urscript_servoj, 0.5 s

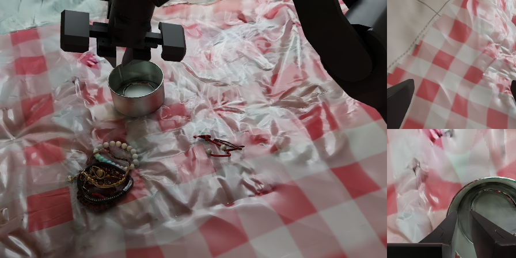R joints 13 140 131 -56 0 43, 559 -182 82, 40 9 -91, -45 -85 -28, 11. L joints -1 70 75 -44 -1 -1, 353 309 293, 78 1 -63, 1 -100 0, 86. Camera 125 16 465, 48 -41 -78, -64 -76 0
servoj([0.2266, 2.4494, 2.2848, -0.9795, 0.0022, 0.7576]) # right
rq_move(222) # right
servoj([-0.0141, 1.2141, 1.3064, -0.7709, -0.0185, -0.0097]) # left
rq_move(0) # left

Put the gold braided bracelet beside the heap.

servoj([0.2276, 2.4110, 2.3040, -1.0006, 0.0047, 0.7575]) # right
rq_move(219) # right
